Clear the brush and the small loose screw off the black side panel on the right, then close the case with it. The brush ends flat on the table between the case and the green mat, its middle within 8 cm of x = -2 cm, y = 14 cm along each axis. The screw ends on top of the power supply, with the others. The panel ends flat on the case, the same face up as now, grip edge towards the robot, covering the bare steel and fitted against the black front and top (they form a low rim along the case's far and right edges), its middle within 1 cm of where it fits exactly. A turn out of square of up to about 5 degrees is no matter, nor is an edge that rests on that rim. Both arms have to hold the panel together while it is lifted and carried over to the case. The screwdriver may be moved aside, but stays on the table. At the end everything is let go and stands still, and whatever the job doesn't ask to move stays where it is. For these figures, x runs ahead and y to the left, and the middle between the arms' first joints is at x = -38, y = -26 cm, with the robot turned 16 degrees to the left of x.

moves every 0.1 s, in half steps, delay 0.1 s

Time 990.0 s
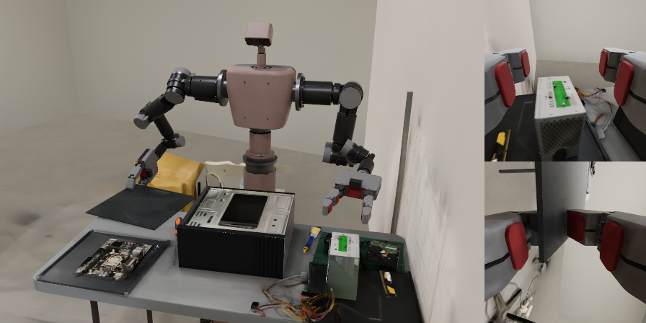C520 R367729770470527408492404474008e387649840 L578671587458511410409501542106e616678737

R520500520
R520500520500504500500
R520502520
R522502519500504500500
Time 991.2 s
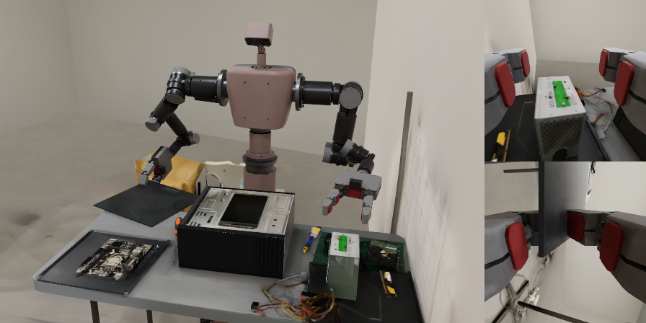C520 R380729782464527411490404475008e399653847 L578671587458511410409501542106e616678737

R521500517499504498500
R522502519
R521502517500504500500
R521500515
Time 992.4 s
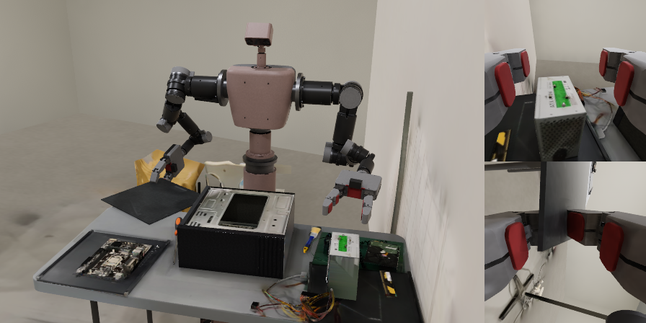C520 R392730790459527413488404476007e414655851 L578671587458511410409501542106e616678737

R510500508
R510500506
R507500504
R505500505500502500500
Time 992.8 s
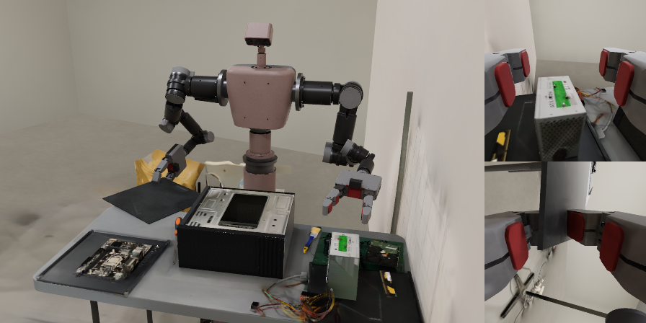C520 R394729792458527413488404476007e416655851 L578671587458511410409501542106e616678737

R505500505
R507500504
R505500503
R502500501
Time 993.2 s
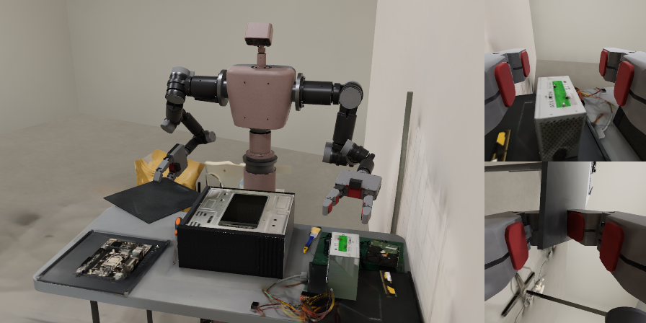C520 R395729792457527414488404476008e418656851 L578671587458511410409501542106e616678737

R503500503
R505500503500502500500
R505500503
R505500503
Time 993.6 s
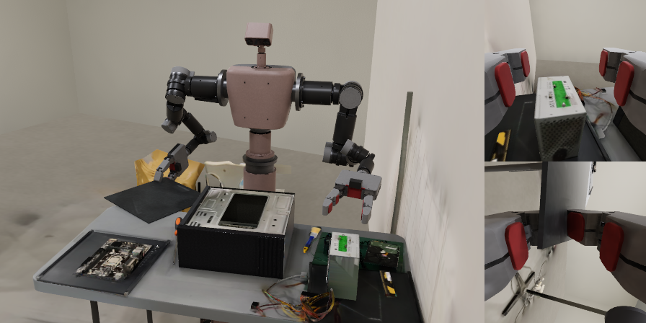C520 R396729793457527414488404476008e419656851 L578671587458511410409501542106e616678737

R504500501
R504500501
R503500503
R503500503
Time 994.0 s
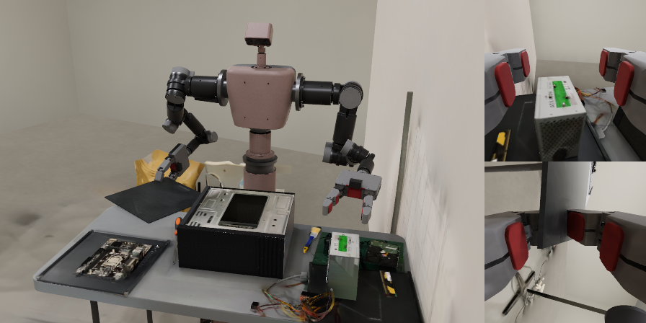C520 R396729794457527414488404476007e421656851 L578671587458511410409501542106e616678737

R504500501
R505502503500502500500
hold
hold
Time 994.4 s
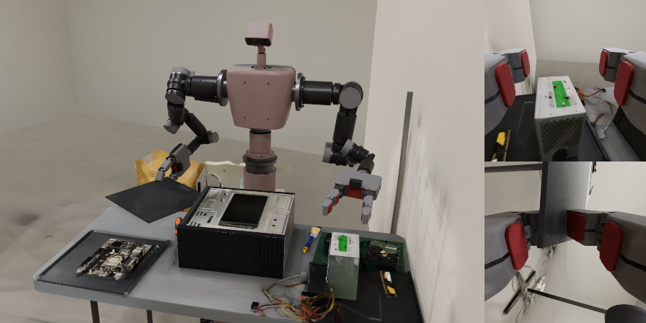C520 R397730794456527414488404476008e422656851 L578671587458511410409501542106e616678737

hold
hold
L494502500e504500499
L474512503497504495500e505502503
L447520510493506489500e501504510
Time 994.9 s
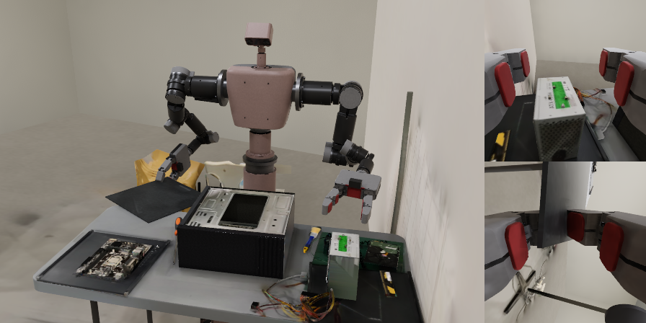C520 R397730794456527414488404476008e423656851 L577671587458510410409501542106e616678738

L416524518490508486500e498506515
L379520536485516483500e496506518
L344512560481522484500e496506522
L313500591476528486500e495508526
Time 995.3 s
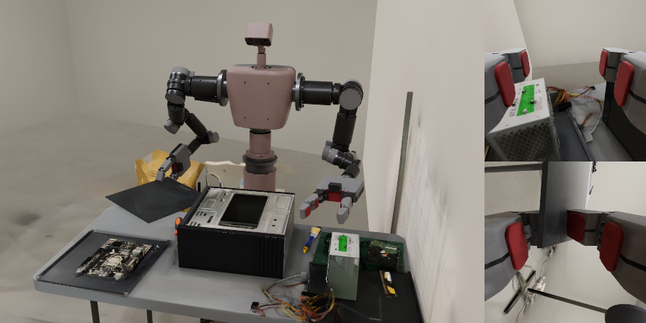C520 R397730794456527414488404476008e423656851 L556675592451506413414516549106e616679741

L286484630470538489500e493506529
L278468669468542496500e493506529
L285452702468546502500e492506531
L302442727471548506500e493504529
